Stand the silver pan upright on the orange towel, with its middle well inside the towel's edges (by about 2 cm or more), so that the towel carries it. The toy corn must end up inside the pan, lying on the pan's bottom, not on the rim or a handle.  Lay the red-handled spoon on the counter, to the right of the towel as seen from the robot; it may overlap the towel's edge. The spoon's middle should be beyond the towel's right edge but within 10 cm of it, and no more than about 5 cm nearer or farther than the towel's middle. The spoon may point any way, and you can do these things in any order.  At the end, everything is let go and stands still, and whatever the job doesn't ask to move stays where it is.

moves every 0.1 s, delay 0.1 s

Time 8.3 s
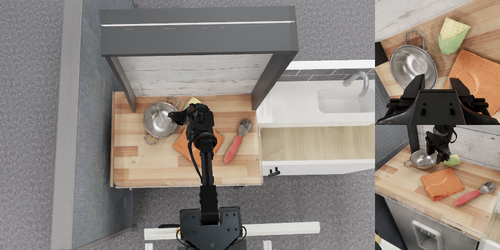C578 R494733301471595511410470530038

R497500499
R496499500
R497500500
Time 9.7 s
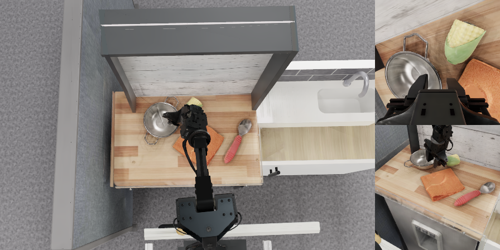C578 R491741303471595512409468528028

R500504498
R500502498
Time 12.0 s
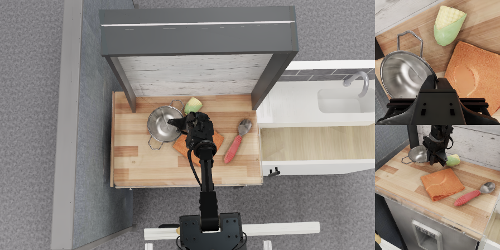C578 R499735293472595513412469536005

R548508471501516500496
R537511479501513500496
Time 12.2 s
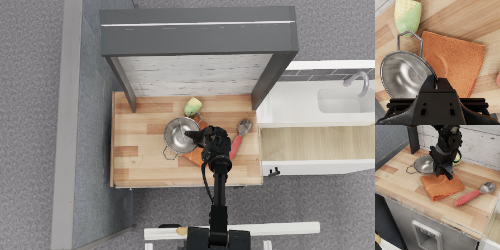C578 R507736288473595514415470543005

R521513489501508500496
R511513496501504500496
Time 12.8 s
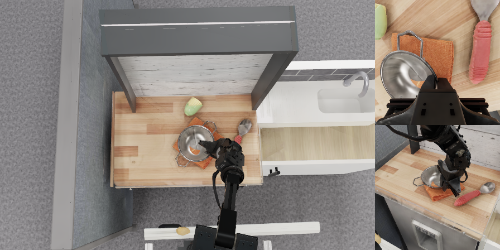C578 R513741284474595518418469549005

R503500501
R503500501
R502500500
hold
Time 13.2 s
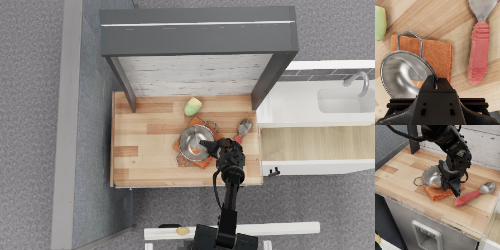C578 R514741284475595518419469549005

hold
hold
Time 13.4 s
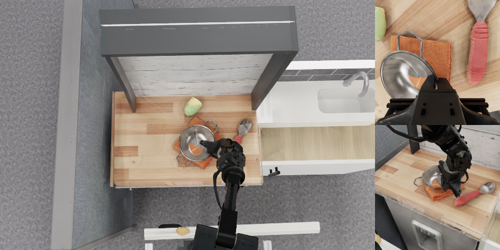C578 R514741284475595518419469549005

hold
R501500500500500500540
R500499500500500500540
R502489500500500500540
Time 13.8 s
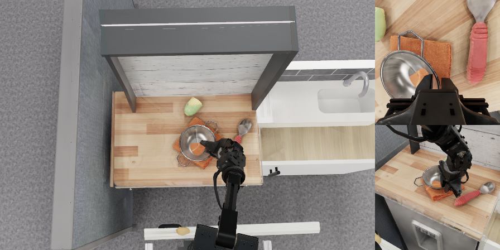C578 R514741284475595518419469549034

R504480500500499500522
R497469510503498495508
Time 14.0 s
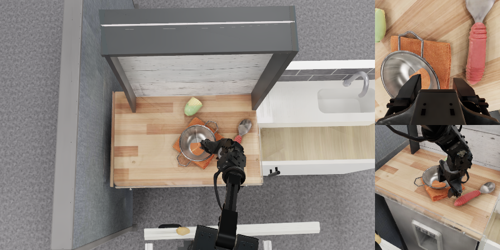C578 R514739283474595518419469550054

R488463521506497490500
R477471534508493486500
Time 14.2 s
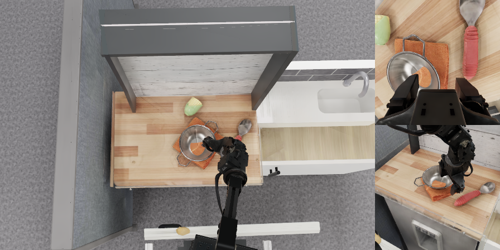C578 R515732287482596522418473551055

R466482542509489484500
R466496541508489485500
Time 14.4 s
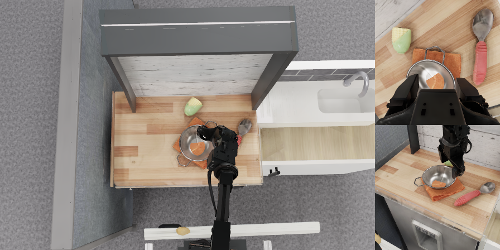C578 R510727295491596527413479545055

R469509536506491488500
R479516523503494493500
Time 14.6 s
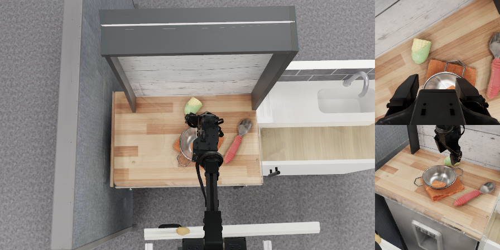C578 R505728303498595531410485540055

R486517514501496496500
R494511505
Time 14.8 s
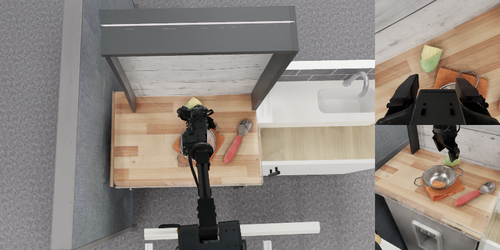C578 R503732306500595532408487538055

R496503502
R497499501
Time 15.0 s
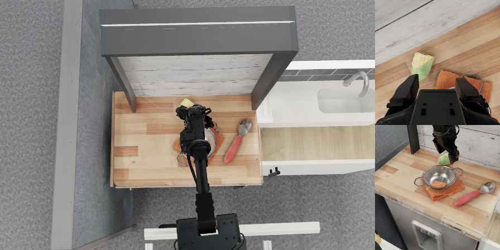C578 R502733306500595531408488538055

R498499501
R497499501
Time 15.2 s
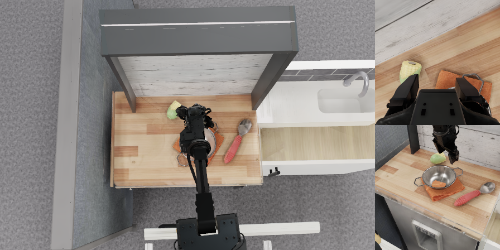C578 R502733306500595532408488538055

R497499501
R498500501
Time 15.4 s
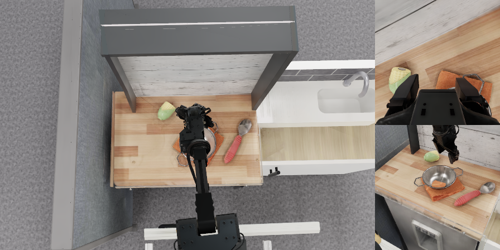C578 R502733306501595532408488537055

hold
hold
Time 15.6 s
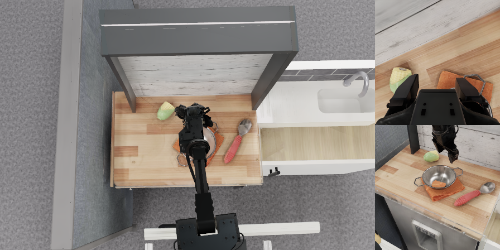C578 R502733307501595532408488537055

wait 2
R491498500498504501500
R483495500496508502500
R466494503493513503500
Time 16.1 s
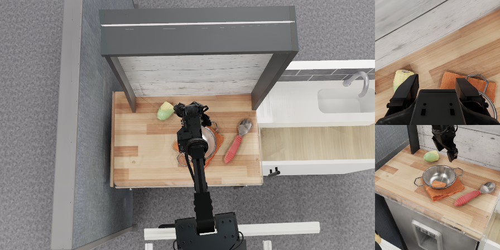C578 R499731308501595532411486543055

R453496505490519505500
R456512507491514504500
